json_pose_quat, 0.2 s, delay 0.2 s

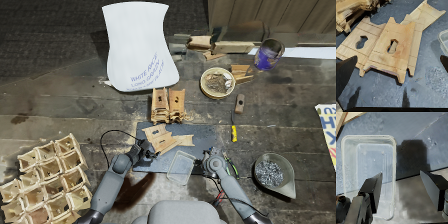R 403 -124 143, 23 17 -96, -27 -94 -23, 52. L 503 145 161, 56 -48 -68, -66 -75 -1, 101. Camera 55 27 1548, 44 3 -90, 4 -100 -1
{"right": {"position": [0.403, -0.124, 0.143], "rotation": [0.101, -0.978, 0.148, -0.103], "gripper": 0.052}, "left": {"position": [0.503, 0.145, 0.161], "rotation": [0.138, 0.857, -0.322, 0.376], "gripper": 0.101}}

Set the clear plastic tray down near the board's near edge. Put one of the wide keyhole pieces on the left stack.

{"right": {"position": [0.402, -0.109, 0.124], "rotation": [0.111, -0.976, 0.185, -0.036], "gripper": 0.042}, "left": {"position": [0.526, 0.134, 0.137], "rotation": [0.162, 0.843, -0.382, 0.343]}}
